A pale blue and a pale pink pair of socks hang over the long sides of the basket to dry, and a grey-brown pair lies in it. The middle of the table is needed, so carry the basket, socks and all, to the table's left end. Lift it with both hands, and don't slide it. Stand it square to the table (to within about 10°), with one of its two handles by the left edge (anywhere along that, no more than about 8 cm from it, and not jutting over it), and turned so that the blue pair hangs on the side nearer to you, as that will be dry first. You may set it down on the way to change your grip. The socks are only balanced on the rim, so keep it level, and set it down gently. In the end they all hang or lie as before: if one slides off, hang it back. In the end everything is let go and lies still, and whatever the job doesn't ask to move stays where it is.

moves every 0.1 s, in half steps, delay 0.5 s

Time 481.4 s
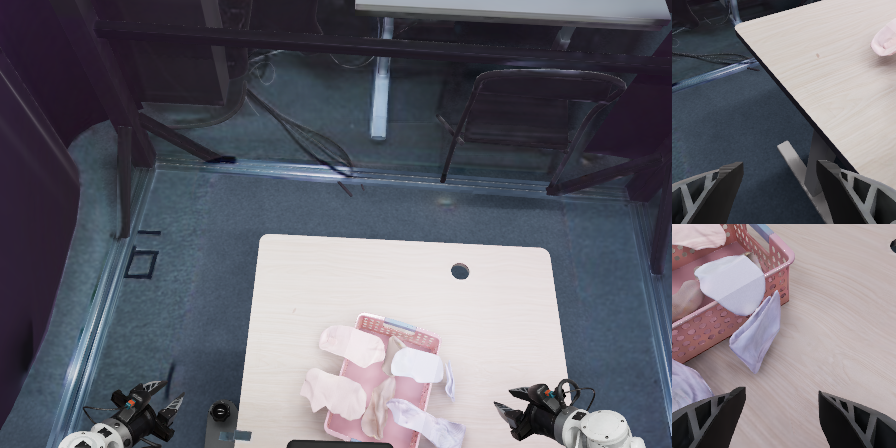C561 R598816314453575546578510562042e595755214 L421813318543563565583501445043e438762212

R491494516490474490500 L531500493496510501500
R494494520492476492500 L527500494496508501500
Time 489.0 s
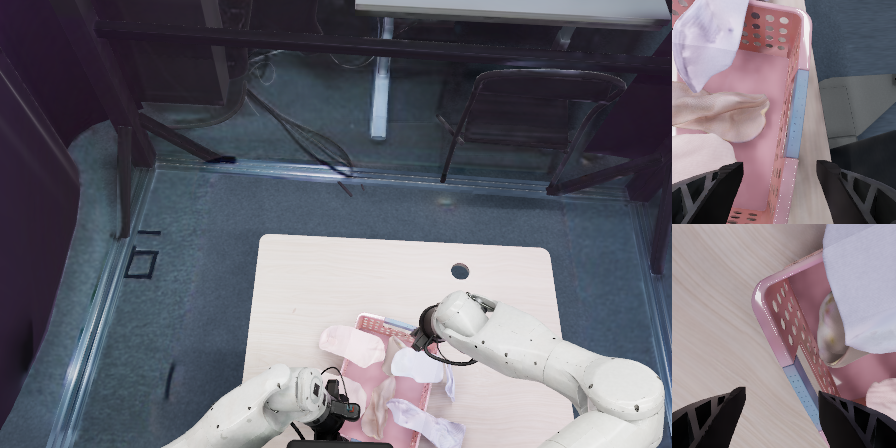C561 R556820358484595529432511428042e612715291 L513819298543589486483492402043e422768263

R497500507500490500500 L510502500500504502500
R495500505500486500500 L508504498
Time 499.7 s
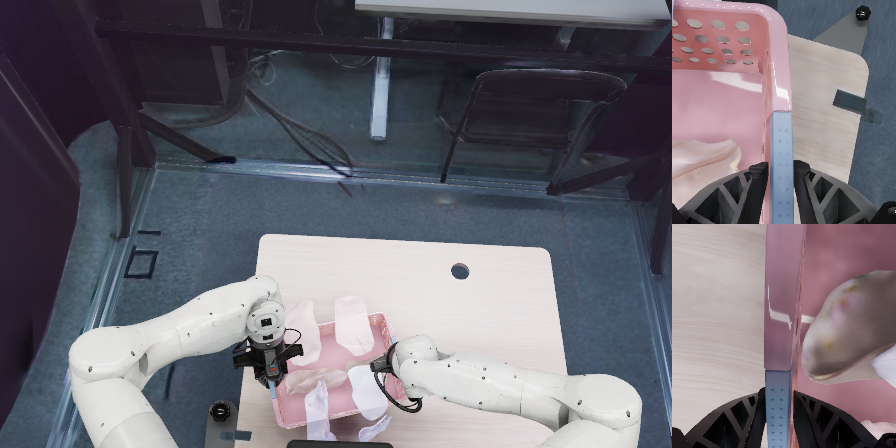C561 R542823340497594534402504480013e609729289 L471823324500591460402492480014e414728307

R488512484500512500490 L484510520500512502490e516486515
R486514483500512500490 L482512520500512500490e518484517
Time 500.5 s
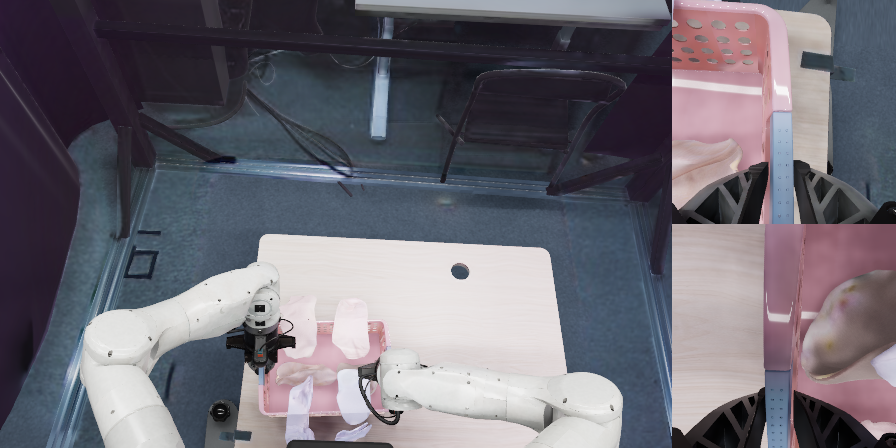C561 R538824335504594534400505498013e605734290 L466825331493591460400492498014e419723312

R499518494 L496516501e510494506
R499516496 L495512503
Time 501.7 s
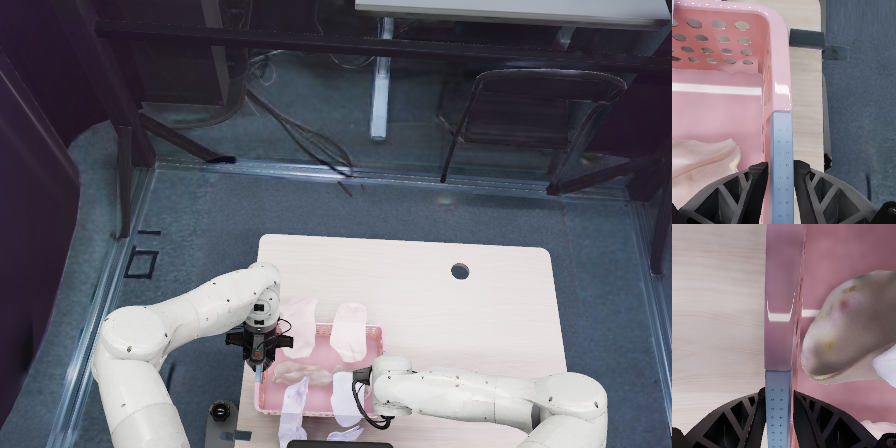C561 R536831334506594534400505504013e602739292 L463831334490591461400491503014e424725314

R501514494 L498510500
R501514496 L498510500
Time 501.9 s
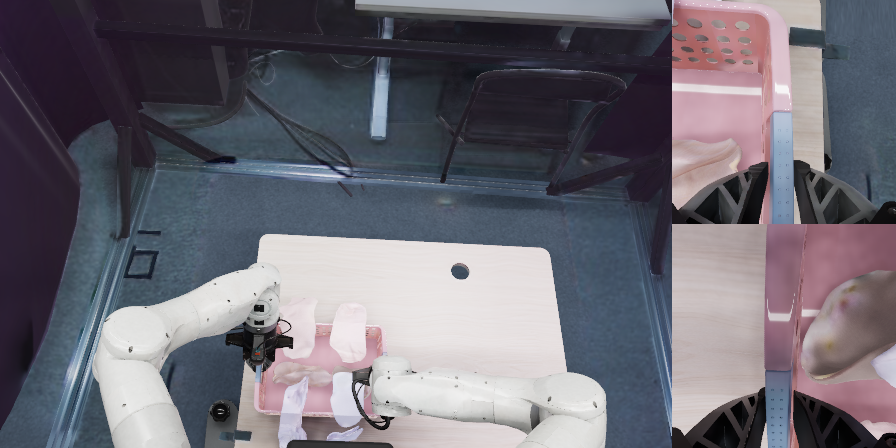C561 R536831334506594534400505504013e601739292 L463831334490591461400491503014e424725314

R501510494500500500529 L498508500500502500529
R501506494500500500529 L498504500500502500529
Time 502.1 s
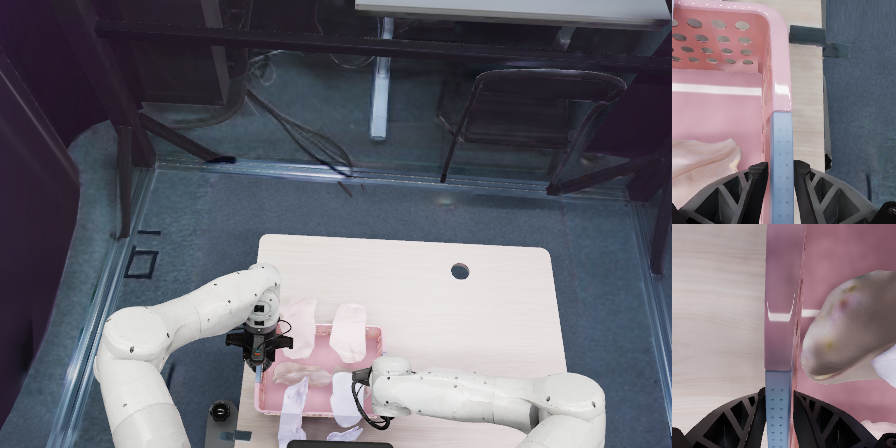C561 R536832334506594534400505504013e601739292 L463832334490591461400491503014e424726314

R501506494498500500523 L498502500500500500523
R498506492 L500500500500500498505
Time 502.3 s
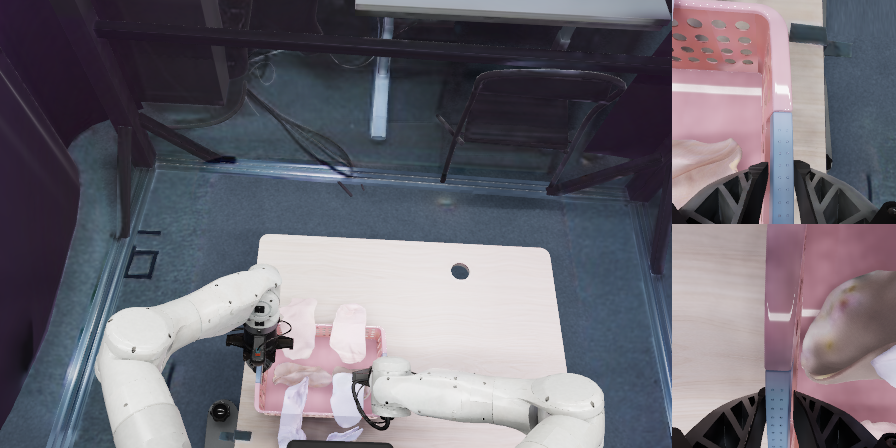C561 R536833334506594534400505504013e601740292 L463833334490591461400491503014e424726314

R498506492
R499504494
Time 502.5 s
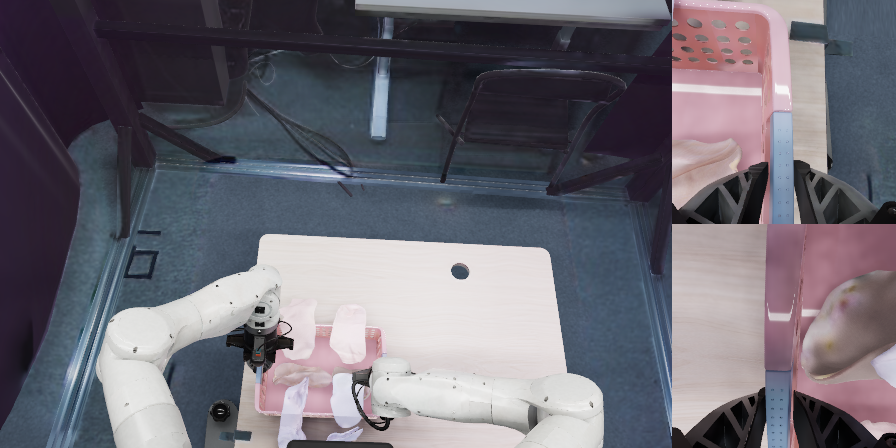C561 R536834334505594534400505504013e601740291 L463834334490591461400491503014e425727314

R499502496
hold
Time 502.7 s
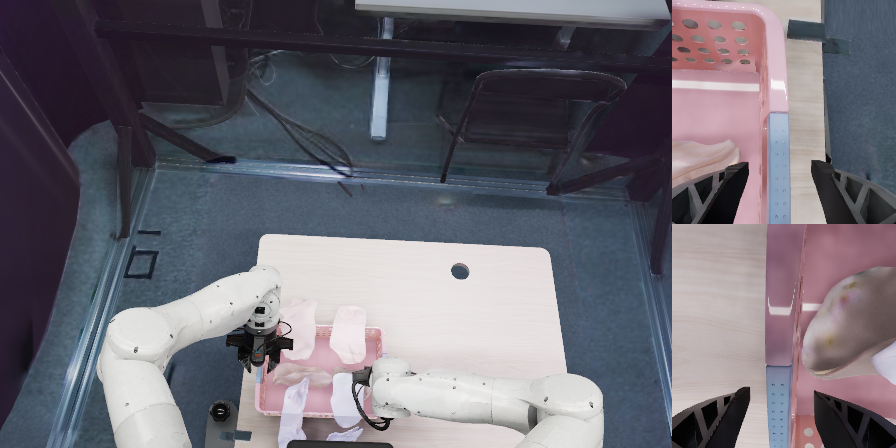C561 R536834334506594534400504504039e601740291 L463834334490591461401491504039e425727315

hold
hold
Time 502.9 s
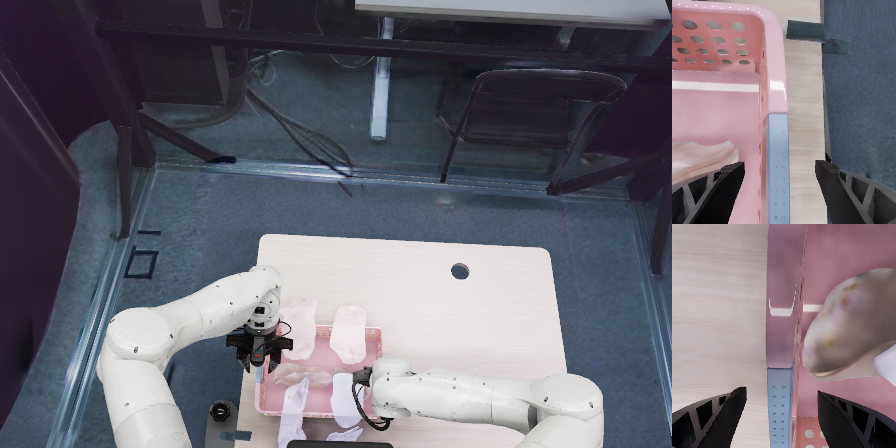C561 R536834334506594534400504504041e601740291 L463834334490591461401491505041e425727314

hold
R499484494 L502484508
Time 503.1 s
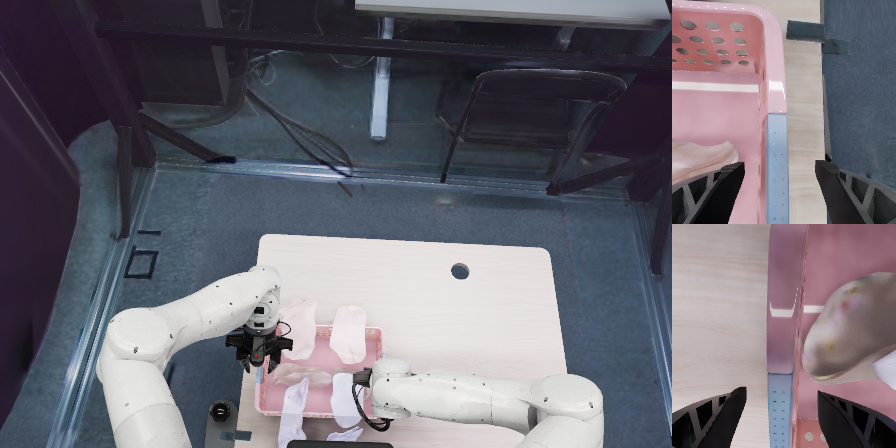C561 R536834333506594534400505504041e601740291 L463834334490591460401491504041e425727314

R497468488 L503468514
R499444486 L503446524
R503430487 L502432526
R513428493 L491430524
R524432497 L483434518
R525446503 L482450510
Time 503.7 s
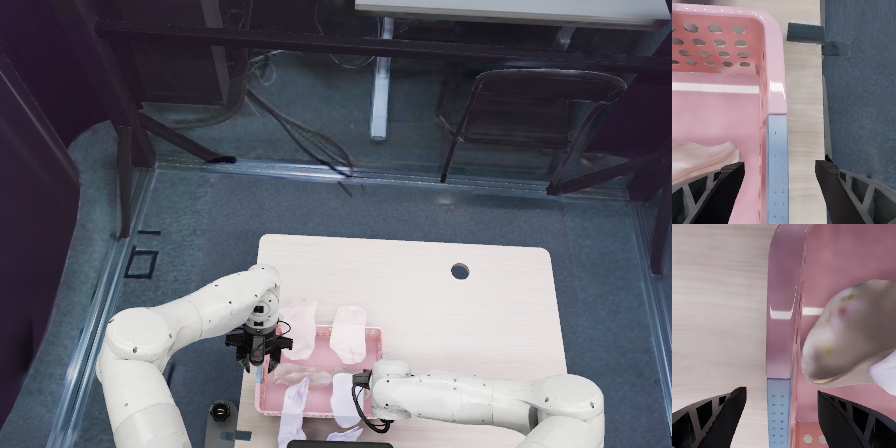C561 R536833332506594533400505504041e601739291 L463833334490591460400491504041e424726315

R522460505 L483462506
R513478505 L490480500e494472501
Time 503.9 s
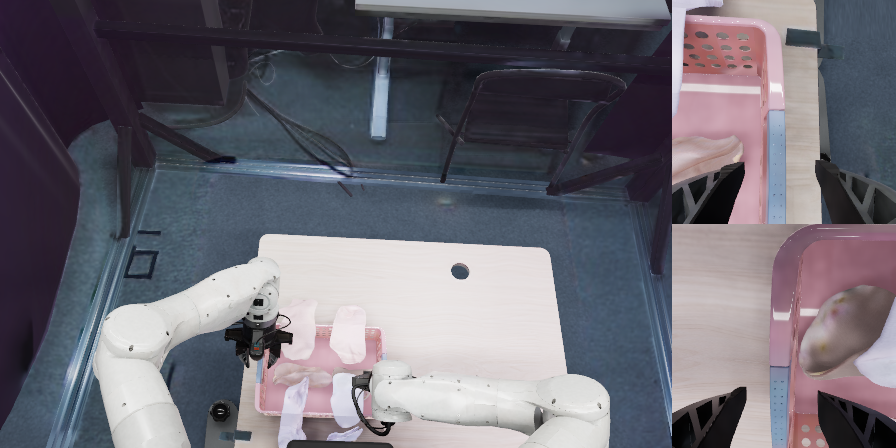C561 R535827329506594533400505503041e603738291 L463827336490591460400491504041e424723315

R507490505 L496492499e501480504
R503496503
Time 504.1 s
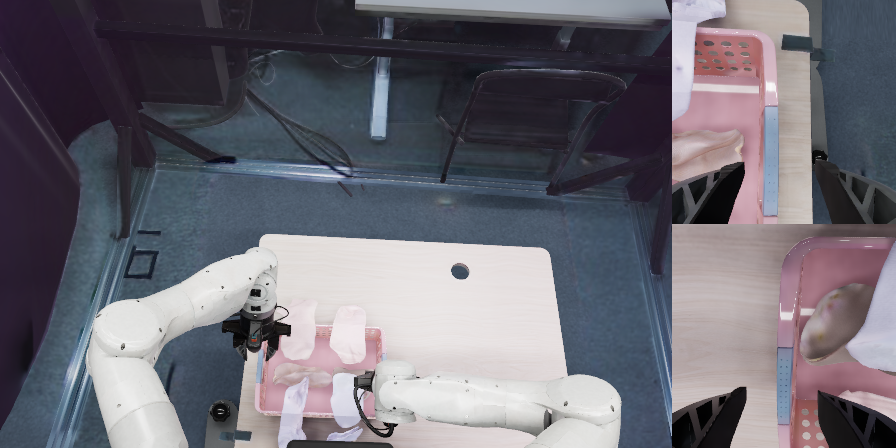C561 R537821328505594532400504503041e606735289 L462821338490591460400491504041e422719315

R501496504
R501496504
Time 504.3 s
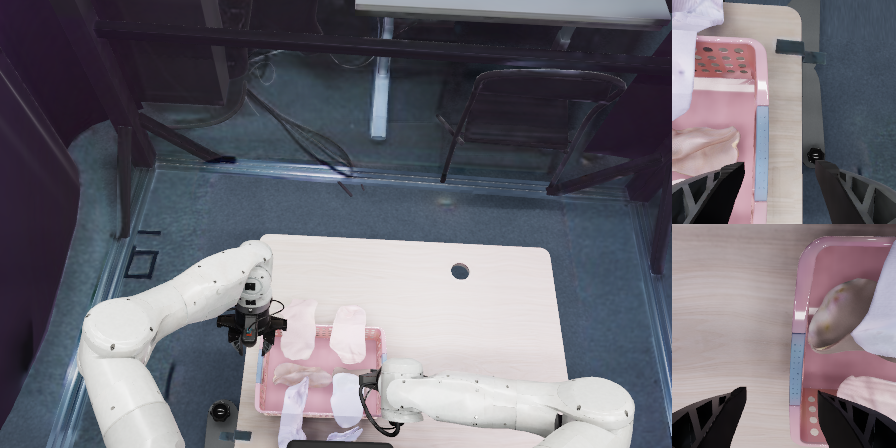C561 R539816328505594533400504503041e608732288 L460816339491591460400492504041e420716315

hold
hold
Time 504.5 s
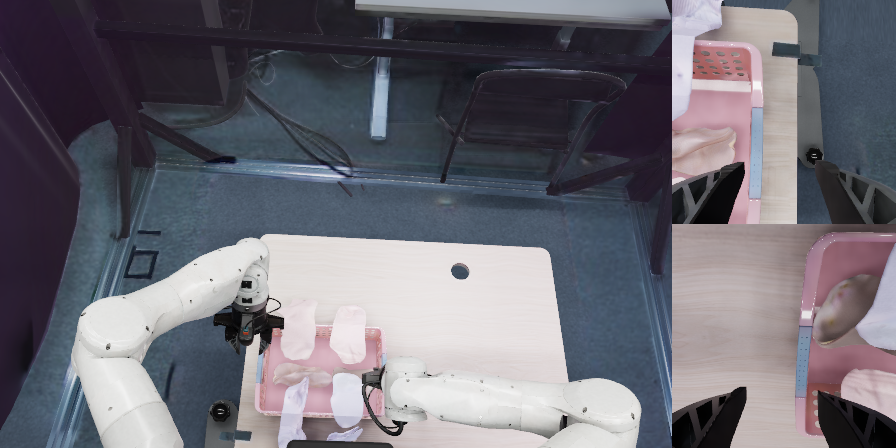C561 R540815328505594533400504504041e609731287 L459814340491591460400492504041e419714314

hold
hold
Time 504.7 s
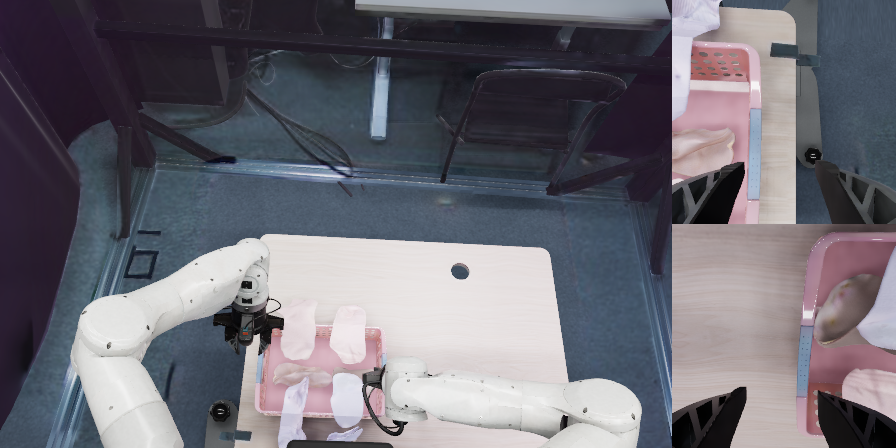C561 R540814328505594533400504504041e609731287 L459814339490591460400491504041e419713315

hold
hold
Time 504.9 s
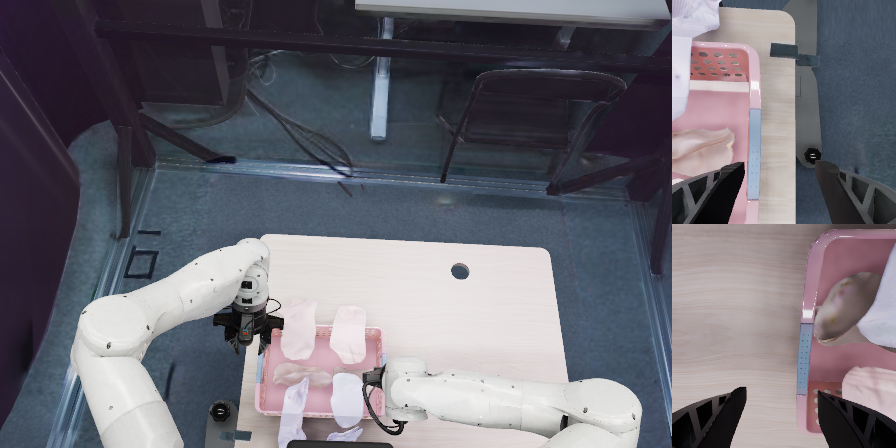C561 R540814328505594533400504504041e610731287 L459814339490591461400491504041e419713315

hold
hold
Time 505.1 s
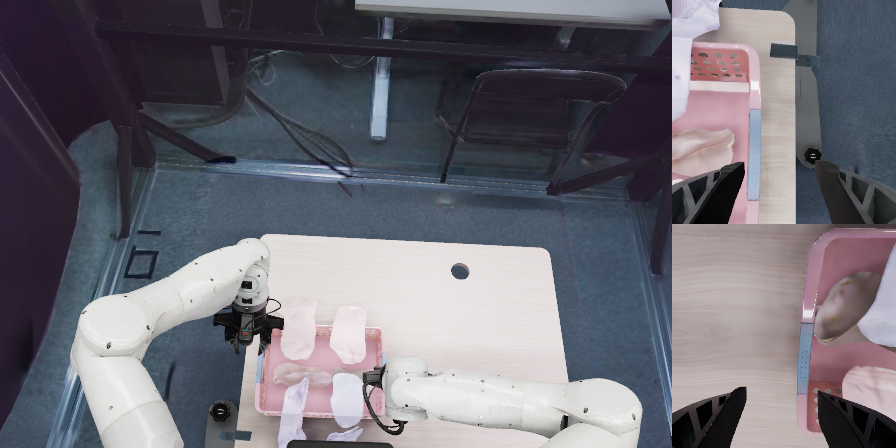C561 R540814328505594533400504504041e610731287 L459814339490591460400491504041e419713315

hold
hold
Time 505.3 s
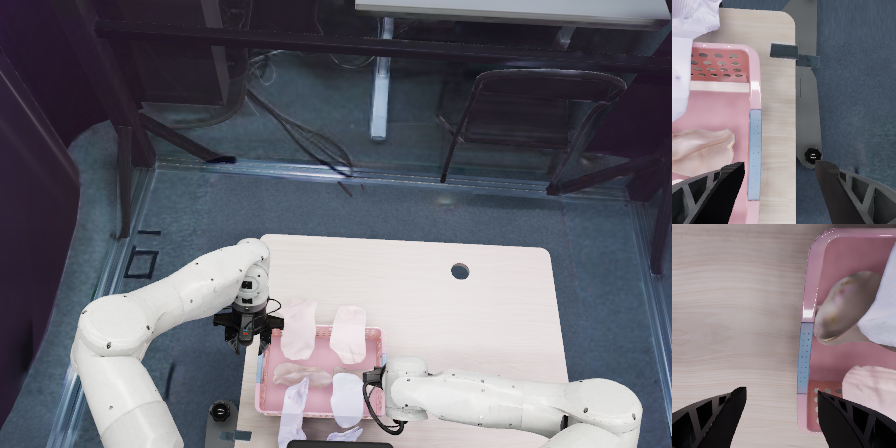C561 R540814329505594533400504504041e610731287 L459814339490591460400491504041e420713315

hold
hold
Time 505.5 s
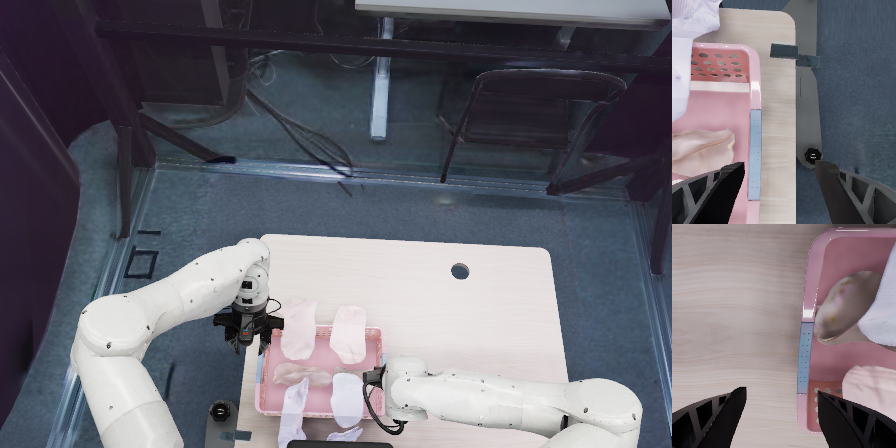C561 R540814329505594533400504504041e610731287 L459814339490591460400491504041e420713315

hold
hold
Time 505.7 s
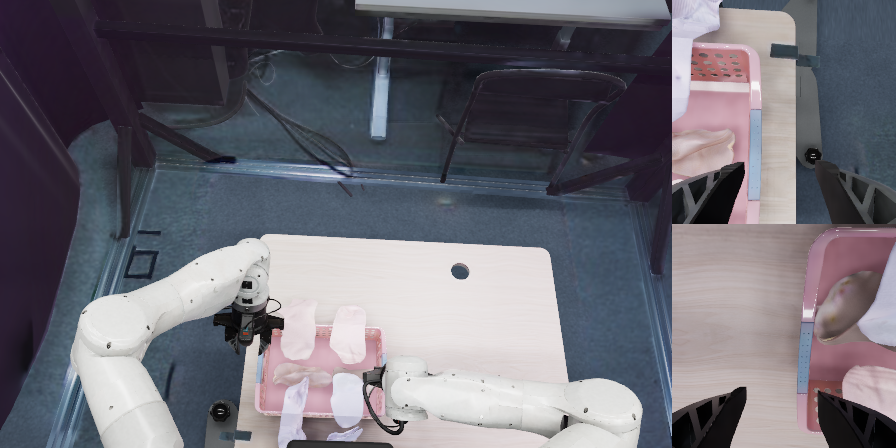C561 R540814329505594533400504504041e610731287 L459814339490591460400491504041e420713315

done
